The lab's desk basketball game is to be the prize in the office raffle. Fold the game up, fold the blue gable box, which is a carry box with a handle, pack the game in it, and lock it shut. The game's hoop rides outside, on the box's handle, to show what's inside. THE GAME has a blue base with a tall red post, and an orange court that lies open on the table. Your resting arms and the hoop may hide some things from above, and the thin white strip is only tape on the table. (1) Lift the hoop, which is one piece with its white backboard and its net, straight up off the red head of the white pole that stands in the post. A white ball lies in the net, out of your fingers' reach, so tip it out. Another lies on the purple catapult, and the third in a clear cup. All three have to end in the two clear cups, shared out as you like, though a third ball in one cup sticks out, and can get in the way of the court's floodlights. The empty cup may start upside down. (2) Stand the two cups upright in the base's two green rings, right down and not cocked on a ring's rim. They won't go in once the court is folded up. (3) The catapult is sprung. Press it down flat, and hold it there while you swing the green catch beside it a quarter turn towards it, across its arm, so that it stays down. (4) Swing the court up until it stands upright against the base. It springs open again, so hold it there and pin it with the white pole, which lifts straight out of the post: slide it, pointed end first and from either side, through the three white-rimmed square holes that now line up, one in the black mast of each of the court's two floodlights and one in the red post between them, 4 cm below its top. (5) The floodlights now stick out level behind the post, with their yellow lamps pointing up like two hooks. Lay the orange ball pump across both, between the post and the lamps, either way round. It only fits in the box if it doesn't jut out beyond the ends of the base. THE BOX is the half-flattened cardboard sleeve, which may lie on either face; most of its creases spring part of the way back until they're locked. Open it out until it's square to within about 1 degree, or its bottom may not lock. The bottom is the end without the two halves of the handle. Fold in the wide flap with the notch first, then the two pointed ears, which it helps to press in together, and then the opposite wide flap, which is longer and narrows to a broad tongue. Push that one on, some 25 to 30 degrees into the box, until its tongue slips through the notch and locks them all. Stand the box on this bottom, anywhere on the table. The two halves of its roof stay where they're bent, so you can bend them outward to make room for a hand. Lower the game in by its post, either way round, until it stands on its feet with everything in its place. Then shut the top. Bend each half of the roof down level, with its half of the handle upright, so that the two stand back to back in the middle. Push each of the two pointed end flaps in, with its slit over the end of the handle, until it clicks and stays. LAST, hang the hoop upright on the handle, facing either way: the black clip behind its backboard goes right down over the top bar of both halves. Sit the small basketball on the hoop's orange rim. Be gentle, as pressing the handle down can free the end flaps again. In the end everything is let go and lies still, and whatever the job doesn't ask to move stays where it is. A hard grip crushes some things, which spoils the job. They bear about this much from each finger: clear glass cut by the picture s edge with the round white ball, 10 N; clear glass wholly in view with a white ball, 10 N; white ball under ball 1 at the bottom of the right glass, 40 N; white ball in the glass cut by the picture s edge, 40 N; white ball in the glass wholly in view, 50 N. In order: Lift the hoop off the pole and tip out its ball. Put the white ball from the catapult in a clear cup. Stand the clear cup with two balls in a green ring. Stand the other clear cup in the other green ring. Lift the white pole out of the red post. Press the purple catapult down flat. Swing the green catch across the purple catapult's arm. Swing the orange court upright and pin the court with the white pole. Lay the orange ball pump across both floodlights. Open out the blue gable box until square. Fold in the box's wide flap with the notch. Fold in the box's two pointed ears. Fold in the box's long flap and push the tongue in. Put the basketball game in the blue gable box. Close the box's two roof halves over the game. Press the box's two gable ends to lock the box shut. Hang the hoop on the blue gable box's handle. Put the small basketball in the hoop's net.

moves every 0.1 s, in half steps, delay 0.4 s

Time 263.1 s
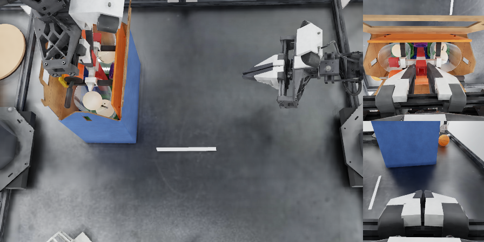C573 R526666329409540513486499401000 L449640324513599499499499400020

L501532503
L501528503
L501528503
L502526501
L502526501
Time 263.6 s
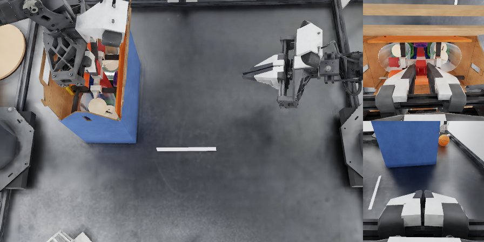C573 R526666329409540513486499401000 L449647324515599500500500400020

L501526503
L502528501
L502524501
L500520500
L500514500
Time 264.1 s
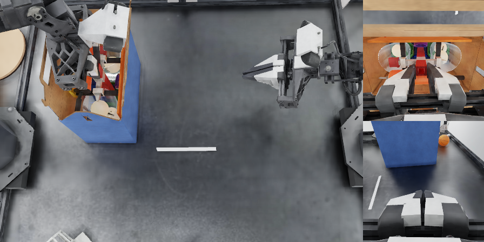C573 R526666329409540513486499401000 L449651324515599500500500400020

L502512501
L501510503
L499512502
L499508502
L502504501
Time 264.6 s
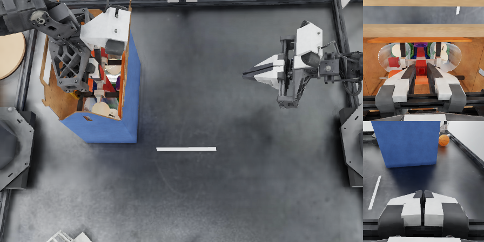C573 R526666329409540513486499401000 L449653324515599500500500400020

hold
hold
hold
hold
hold
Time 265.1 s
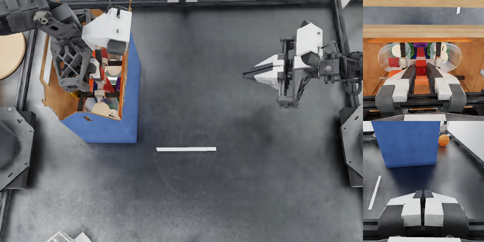C573 R526666329409540513486499401000 L449654324514599499500499400020

hold
hold
L500502500500500500509
hold
L500502500500500500516
L498502499500500500515
L498500499500500500510
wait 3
L499488497
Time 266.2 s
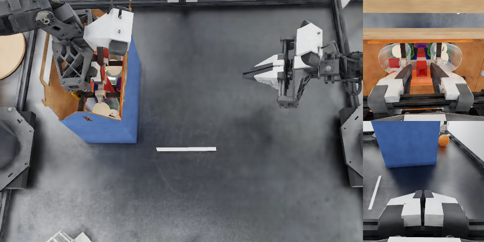C573 R526666329409540513486499401000 L450654325514599499500500400034

L498478499
L500450500
L504422501
L507404504
L505400504
L504402501
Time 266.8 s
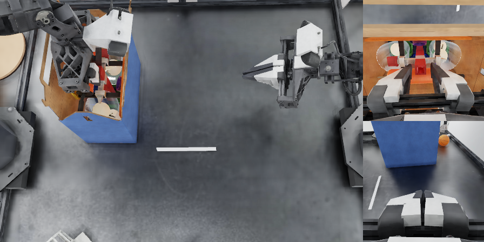C573 R526666329409540513486499401000 L448653324512599498499498400035

L504400501
L504398501502498494500
L502398501
L502428501
L482438505503498497493
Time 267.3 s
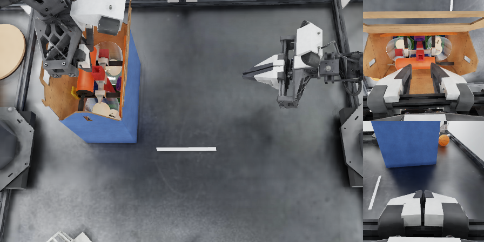C573 R526666329409540513486499401000 L449637324512599498498498400035

R496500499 L461438508503498497493
R498498499502500501500 L459440510501498496495
R494496500504500499500 L444450515502496494483
R488492498506500500500 L434464516501498496484
R484490497506500500500 L421468516502498494491
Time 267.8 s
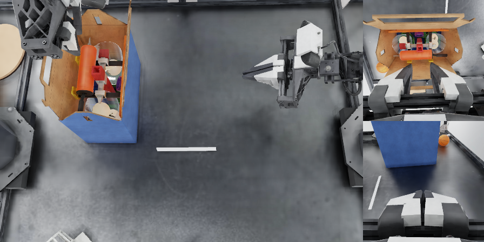C573 R526666329409540513486499401000 L446621324512599498498499400029

R486488498 L442484508
R463472496515500499500 L445492507498500493487
R442460496524502497500 L444498505492506491487
R448462491520500498500 L454496506494502492500
R444462490511502497500 L472502501491502489500
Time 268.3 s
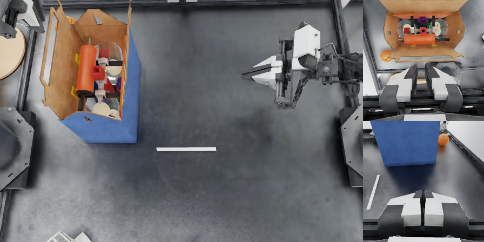C573 R525667329410541514485501401000 L434614328514599500499500400013

R437456500509506497500 L485510495490506484500
R424446494512506496500 L487512496487508481500
R442456491507504498500 L490508497490504486500
R442458491499506496500 L497510497490504484500
R434456495496506494500 L501516492489508482500
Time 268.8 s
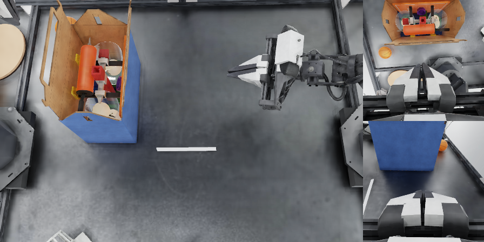C573 R515661329412543521484515402000 L424614328521598494494495400000

R425452492494506494500 L500516494487508477500
R442462491495502496500 L499512496489504484500
R440462489487502496500 L501512496492502480500
R433456493483500494500 L504514493491504476500
R422448489481498494500 L502516494490502472500
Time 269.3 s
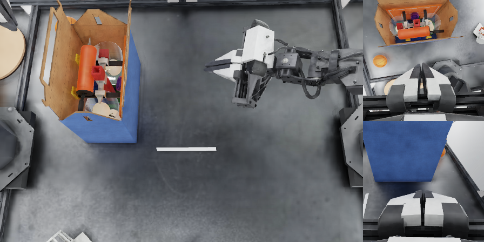C573 R501653328416548526482520404000 L423617328532594485487488402000

R442458490486498498500 L501510496492500480500
R440460491487496500500 L504512495493498477500
R430462490483494501500 L506514494495498471500
R430460490483492501500 L503514497495494471500
R425468490489496503500 L504516495497492465500
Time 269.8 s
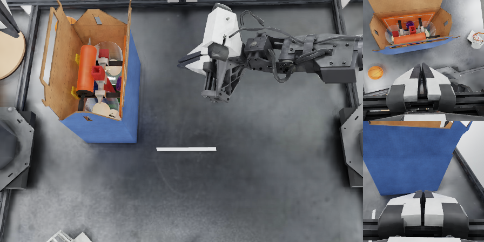C573 R489646326419555521482510402000 L422620327545587479483485403000

R419474497494498504500 L504520493498490461500
R439478495 L503512497499490470500
R466478493 L504510499503486472500
R485478495 L506514496505484466500
R493476496 L507518498509480465500
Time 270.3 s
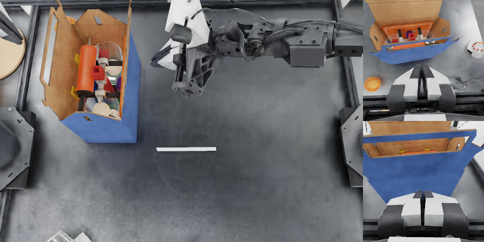C573 R474643326420558513484500401000 L422625326564574479482488402000

R494476494 L509522499509480465500
R493476496 L517524499507484471500
R493476496 L518526502506486477500
R495480496 L516518503501490484500
R497484495 L516514503499494489500
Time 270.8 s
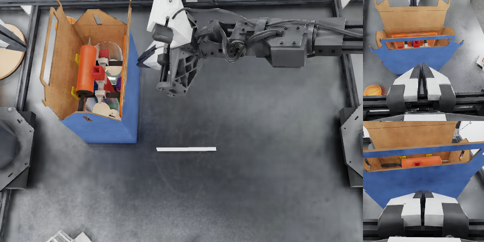C573 R471644325420558512485501401000 L422629324580560492492497400000

R499490497 L516512501498498493500
R500490500 L516512501
R500490500 L517512499
R500492500 L516512501
R500494500 L516512501
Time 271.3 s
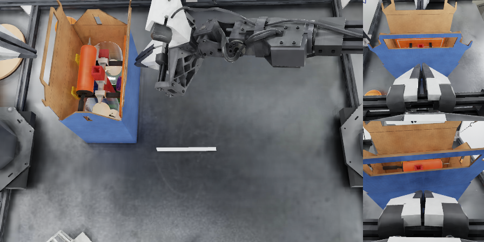C573 R470642325419557512486501401000 L425634325585552500499501400000

L516510501
L512506502
L508502501
L506500502
L504500501
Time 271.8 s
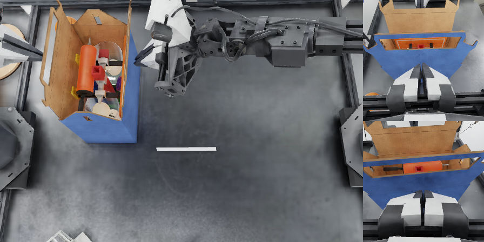C573 R470641325419557512486501401000 L428636324586552500499502400000

L504500501
L504500501
L504500501
hold
hold
hold
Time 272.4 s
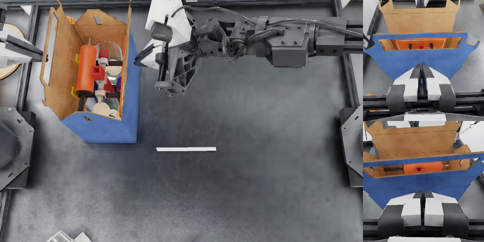C573 R470641325419557512486501401000 L428637325586551499499501400000

hold
R495496503 L507502498
R487494506 L513504498
R484496503 L517506499498498499500
R482500505 L516504501
R482512503498500493500 L515502501
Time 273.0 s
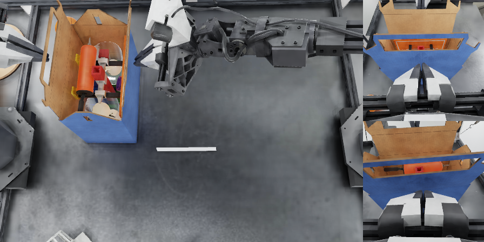C573 R470641325418557512486501401000 L429637325586550499498501400000

R481518500499500491500 L513502500
R481520500497498489500 L511502499
R481520500499498489500 L510500501497500501500
R480520502499500489500 L510500501
R481522500499500489500 L512500502
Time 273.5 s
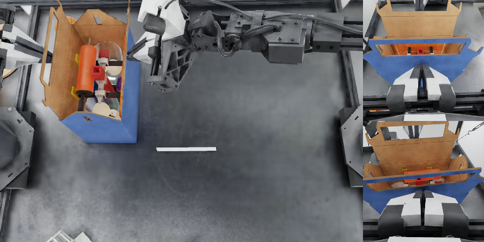C573 R467637325418555513485500401000 L432638324587550499498501400000

R481522500499498489500 L512498502
R481522500499498491500 L511498504
R482524498497500491500 L511498504
R481526500497500489500 L511498504
R482528498499500489500 L511498504
